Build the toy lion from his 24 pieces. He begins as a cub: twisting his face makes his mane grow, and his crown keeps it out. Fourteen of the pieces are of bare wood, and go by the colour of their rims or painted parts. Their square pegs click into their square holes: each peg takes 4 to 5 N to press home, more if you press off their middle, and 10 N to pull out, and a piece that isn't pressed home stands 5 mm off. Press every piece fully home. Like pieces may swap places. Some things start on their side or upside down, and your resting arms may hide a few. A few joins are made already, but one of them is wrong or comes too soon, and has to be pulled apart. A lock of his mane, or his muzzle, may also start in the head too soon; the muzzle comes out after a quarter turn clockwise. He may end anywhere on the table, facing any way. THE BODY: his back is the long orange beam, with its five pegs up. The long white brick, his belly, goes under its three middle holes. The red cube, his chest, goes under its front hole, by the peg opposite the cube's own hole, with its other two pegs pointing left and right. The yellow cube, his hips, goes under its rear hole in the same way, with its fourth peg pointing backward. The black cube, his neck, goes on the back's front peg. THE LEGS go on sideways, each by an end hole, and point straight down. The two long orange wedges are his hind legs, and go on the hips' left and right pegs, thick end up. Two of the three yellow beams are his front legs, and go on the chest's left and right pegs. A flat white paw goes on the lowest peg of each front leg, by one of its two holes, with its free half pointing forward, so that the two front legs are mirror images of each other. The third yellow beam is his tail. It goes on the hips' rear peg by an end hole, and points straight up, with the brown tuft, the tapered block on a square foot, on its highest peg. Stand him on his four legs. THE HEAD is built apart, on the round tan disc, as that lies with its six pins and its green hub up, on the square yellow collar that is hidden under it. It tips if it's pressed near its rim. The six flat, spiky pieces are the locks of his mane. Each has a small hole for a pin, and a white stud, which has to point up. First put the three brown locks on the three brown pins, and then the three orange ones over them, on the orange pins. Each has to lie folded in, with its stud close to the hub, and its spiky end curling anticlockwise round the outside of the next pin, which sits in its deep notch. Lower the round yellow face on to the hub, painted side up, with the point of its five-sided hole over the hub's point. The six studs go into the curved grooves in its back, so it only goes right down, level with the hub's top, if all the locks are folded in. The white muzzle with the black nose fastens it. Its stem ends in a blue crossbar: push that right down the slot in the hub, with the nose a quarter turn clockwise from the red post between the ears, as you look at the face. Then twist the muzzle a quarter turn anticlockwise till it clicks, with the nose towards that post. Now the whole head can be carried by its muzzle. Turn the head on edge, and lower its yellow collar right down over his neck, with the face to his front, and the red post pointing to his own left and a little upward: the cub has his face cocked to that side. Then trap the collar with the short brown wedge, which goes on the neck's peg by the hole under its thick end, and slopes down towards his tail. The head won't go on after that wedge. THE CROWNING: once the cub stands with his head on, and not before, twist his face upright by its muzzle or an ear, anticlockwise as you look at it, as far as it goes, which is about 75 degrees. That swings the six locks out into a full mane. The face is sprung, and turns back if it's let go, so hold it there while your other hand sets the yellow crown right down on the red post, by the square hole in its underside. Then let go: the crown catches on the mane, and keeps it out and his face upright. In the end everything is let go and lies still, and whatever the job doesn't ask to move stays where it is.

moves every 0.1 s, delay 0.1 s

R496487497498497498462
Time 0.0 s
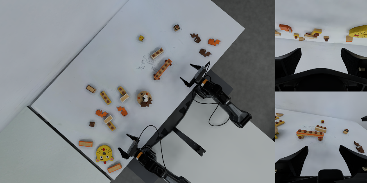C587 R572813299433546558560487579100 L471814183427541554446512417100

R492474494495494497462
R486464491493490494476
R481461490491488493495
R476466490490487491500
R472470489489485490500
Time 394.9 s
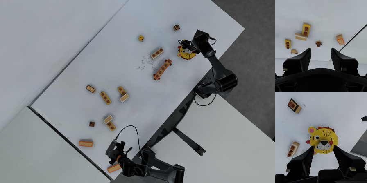C587 R579811336499600499593501464062 L456797180451580534449506414050

R499502496
R499501497
R499501497
R498501496
R498500496
R498500497
R498500497
R498500497
R498500497
R498500497
R498500497
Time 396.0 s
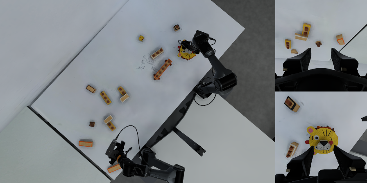C587 R579812335499600497593500464062 L456797180451580534449506414050

R499500498
hold
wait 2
R499503500502500499500
R500506501503499499500
R500508502504500499500
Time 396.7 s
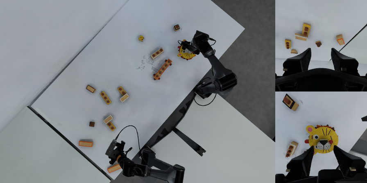C587 R579813334499600496593499464062 L456797180451580534449506414050

R501507504505500499500
R501507504504501499500
R501504504504501500500
R500503503504500500500
R500503503504500500500
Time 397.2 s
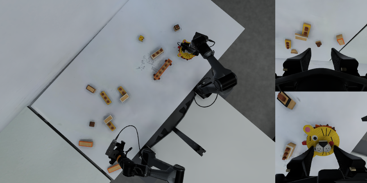C587 R580816333500600497593499463062 L456797180451580534449506414050

R500501503503500499500
R500499504503500500500
R500498504503500500460
R500498504503500500460
R500498503503500500460
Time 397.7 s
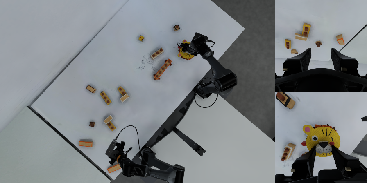C587 R579817333500600498593499463047 L456797180451580534449506414050

R501498503502500500460
R501498503502500500460
R501498503502500500460
R500498503
R500498503
R500498503
R500498503
R500498503
R500498503
R500499503
R500499502
R500499502
R500499502
R500499502
R500499502
R500499502
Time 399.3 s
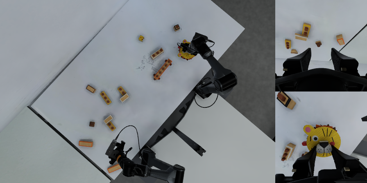C587 R579817334500600498593499464045 L456797180451580534449506414050

hold
hold
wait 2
R500499500501492500490
R500501499500485500490
R501503499500479500490
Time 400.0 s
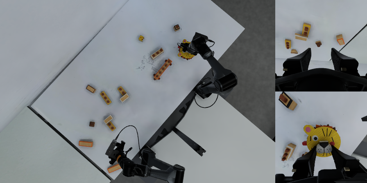C587 R579817334500600500594500466045 L456797180451580534449506414050

R501504500500476500490
R501505500500476500490
R500505500500477500490
R500504500499477500490
R500504499499476500490
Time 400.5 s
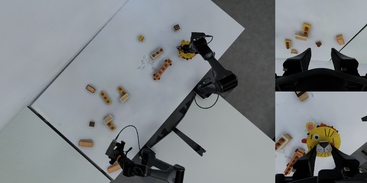C587 R580817333501600501600499497045 L456797180451580534449506414050

R501504499499476500490
R501504499499476500490
R501504499499476500490
R501504499499476500490
R501504498498476500490
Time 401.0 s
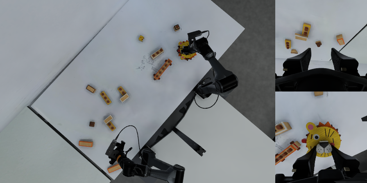C587 R580817333501600502596499529045 L456797180451580534449506414050

R502504497498477500490
R501502500498477500490
R500500502499477500490
R500500502499476500490
R500501502499476500490
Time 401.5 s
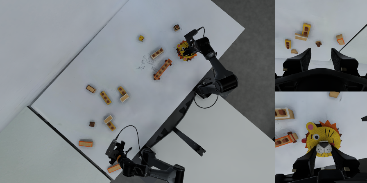C587 R581817333500600502581499558045 L456797180451580534449506414050

R499502502498476500490
R500504502498476500490
R500504502498477499490
R500504502498477499490
R500503502498477499490
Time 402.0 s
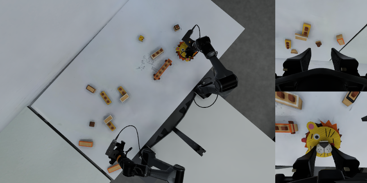C587 R581817332500600503558498581045 L456797180451580534449506414050

R501503501498476500490
R501503501498476500490
R500503501498476499490
R500503502498476499490
R501503502498476499490
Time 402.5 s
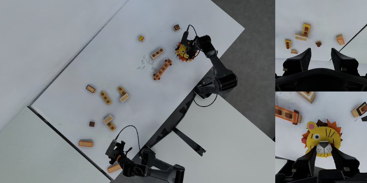C587 R582817332499600503530498595045 L456797180451580534449506414050

R501503501498484499490
R501503501498491500490
R500504500497497500490
R500504500497499500490
R500500500500500500490
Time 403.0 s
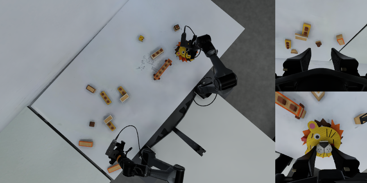C587 R582817332499600503513497599045 L456797180451580534449506414050

hold
hold
hold
hold
hold
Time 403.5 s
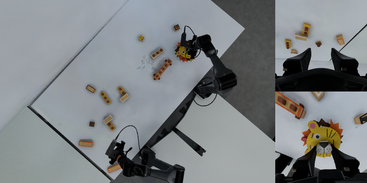C587 R582817332499600503513497599045 L456797180451580534449506414050

hold
hold
hold
R500499500
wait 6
R500499500500500500517
R500499500500500500517
R500499500500500500514
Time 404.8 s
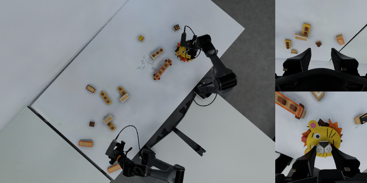C587 R582817332499600503513497599053 L456797180451580534449506414050

hold
hold
hold
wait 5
R498498502
R496496504500500499500
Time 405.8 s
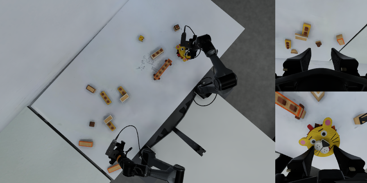C587 R582817333499600503513497599061 L456797180451580534449506414050

R495497502498500497500
R494500500496500496500
R496503499496500497500
R497504499497500498500
R499504499498500499460
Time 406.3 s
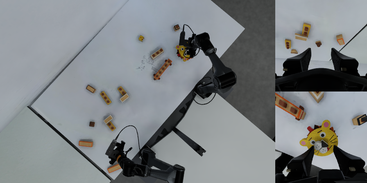C587 R581815334502600502513498599061 L456797180451580534449506414050

R499503499499500499460
R499503501500500500460
R498503501500500500460
R498503501500500500460
R498503501500500500460
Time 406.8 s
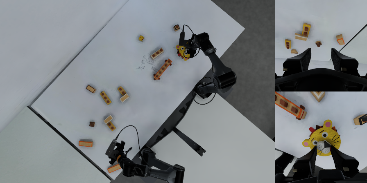C587 R581815333503600501513499599043 L456797180451580534449506414050

R498503501
R498503501
R499503501
R499503501
R499503501
R499503501
R499503501
R499503501
R499502501
R499502501
R499502501
R499502501
R499502501
R499502501
R500504499499492500490
R500506498498485500490
R499503500499479500490
R498500502500477500490
R499499502499476500490
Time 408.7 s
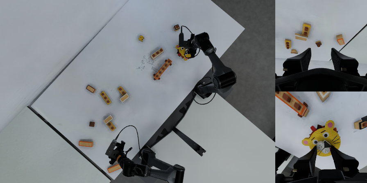C587 R581815333503600502499498600043 L456797180451580534449506414050

R499499501499476499490
R500499500499476499490
R501499499499477499490
R501499498499477499490
R501500498498477499490
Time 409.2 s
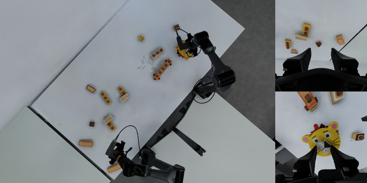C587 R582815335502600504467497595043 L456797180451580534449506414050

R501500498498476499490
R500500498498476499490
R500500497498476499490
R500500497498477498490
R501500496498484499490
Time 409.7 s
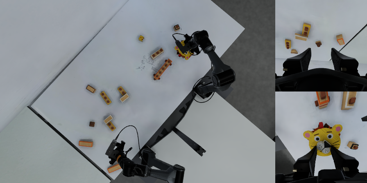C587 R582815336501600505440497580043 L456797180451580534449506414050

R501500496498491499490
R501500496498496499490
R501500496498498499490
R500500500500500500490
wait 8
R500499500
hold
hold
hold
hold
hold
hold
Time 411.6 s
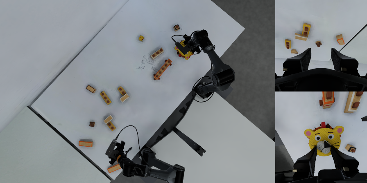C587 R582815336501600505433497574043 L456797180451580534449506414050

R500499500501500500519
R500499500501500500519
R500499500501500500516
hold
hold
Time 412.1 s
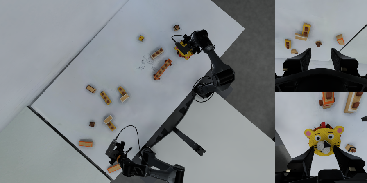C587 R582815336501600505433497574061 L456797180451580534449506414050

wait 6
R499484501504502502500
R499470503509504503500
R498463504512509505500
R498463505513513506500
R498467503512517507500
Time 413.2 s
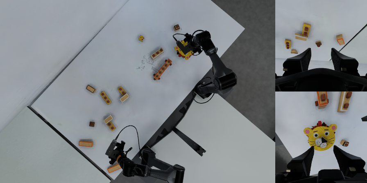C587 R581808338498599515437487577061 L456797180451580534449506414050

R499468503511519508500
R499469503511520509489
R499469503511520510489
R499470502510520510494
R499472501509520511500
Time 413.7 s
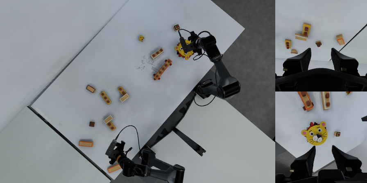C587 R581796338494595530461470587051 L456797180451580534449506414050

R499479502506521510500
R499485502503522510500
R499491502500523509500
R500493501499523509500
R500495501498523509500
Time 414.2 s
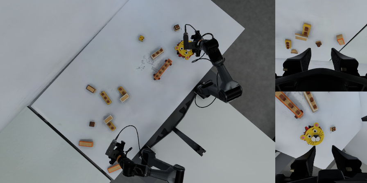C587 R580791337494593536491464593051 L456797180451580534449506414050

R499497502498523508500
R499497501498523508500
R499497501498523508500
R500497501497523508500
R500497501497523508500
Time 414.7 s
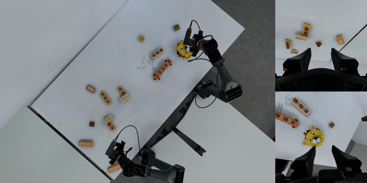C587 R579791338495594535524467591051 L456797180451580534449506414050

R500498501497523508500
R499499501498523508500
R499499501498523508500
R499499501498523508500
R500499501497523508500
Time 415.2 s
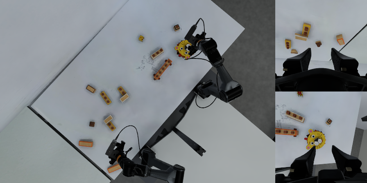C587 R578790338496594533555474580051 L456797180451580534449506414050

R500499501497524508500
R500499501497524508500
R499499501498523508500
R500504501497523507500
R500508500497523507500
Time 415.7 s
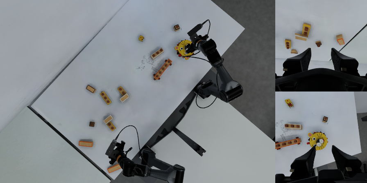C587 R578790338496595532580484558051 L456797180451580534449506414050

R500515501496523506500
R499522502496523506500
R498528503496523506500
R498531503496523506500
R499523503497516504500
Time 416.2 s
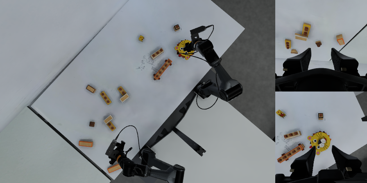C587 R577796338498596528595493530051 L456797180451580534449506414050

R499521502498514503500
R499520501498512502500
R499520501498513502500
R499516502498510502500
R500513502499508501500
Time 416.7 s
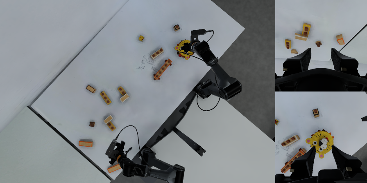C587 R577804338499597525599498511051 L456797180451580534449506414050

R500512502499506501500
R500512501499505501500
R500512501499505500500
R500512501499505500500
R500512501499505500500
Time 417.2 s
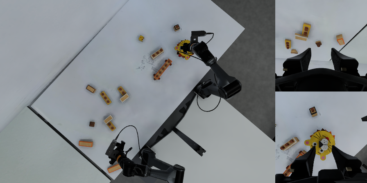C587 R577808338500597524600500502051 L456797180451580534449506414050

R500510501499504500500
R500507502
R500505502
R500504502
R500503501
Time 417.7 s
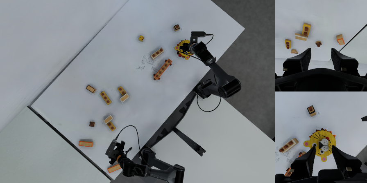C587 R577810338500597524600500499051 L456797180451580534449506414050

R500503501
R500503501
R500503501
R501503501
R501503501
R500502501
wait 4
R501505501
R501508502
R501509502
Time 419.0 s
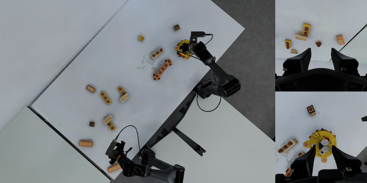C587 R577812339500597524600500499051 L456797180451580534449506414050

R500508502500500501500
R501508502
R501509502
R501506501
R501505501
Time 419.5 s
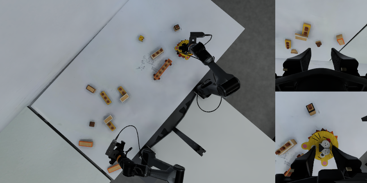C587 R577815339500597524600500500051 L456797180451580534449506414050

R501505501
R501504501
R502503500
R502501500500501500460
R502501500500500500460
